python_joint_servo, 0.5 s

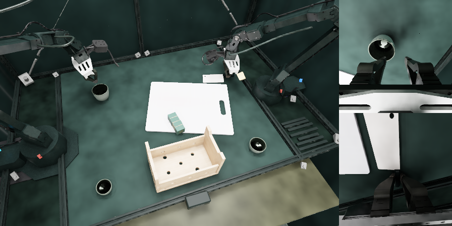R joints -53 -17 56 -2 53 -32, 155 -343 13, 0 0 -100, 95 -30 1, 12. L joints 55 -10 36 -11 54 47, 234 250 96, 6 -23 -97, 97 23 1, 40. Camera -461 150 705, 56 -19 -81, -31 -95 1
right.servo_j([-0.926, -0.293, 0.983, -0.041, 0.924, -0.564])
right.gripper.move(0.012)
left.servo_j([0.964, -0.168, 0.627, -0.194, 0.944, 0.816])
left.gripper.move(0.040)

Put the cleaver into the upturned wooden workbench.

right.servo_j([-0.917, -0.405, 0.881, -0.035, 1.138, -0.564])
right.gripper.move(0.004)
left.gripper.move(0.039)
